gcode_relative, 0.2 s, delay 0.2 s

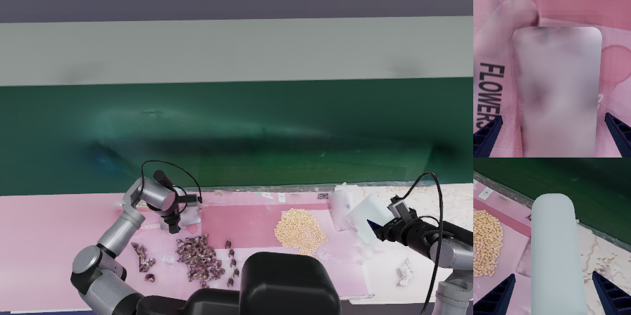R 386 -399 200, 60 38 -70, 59 -80 7, 80. L 379 304 17, 5 -17 -98, -96 -28 0, 103. Camera 44 59 1234, 45 3 -89, 8 -100 1

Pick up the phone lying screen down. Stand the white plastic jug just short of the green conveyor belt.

T1 G91 G1 X0.0 Y0.0 Z0.0 A0.0 B0.0 C0.0 S78.0
T2 G91 G1 X0.6 Y0.3 Z-1.8
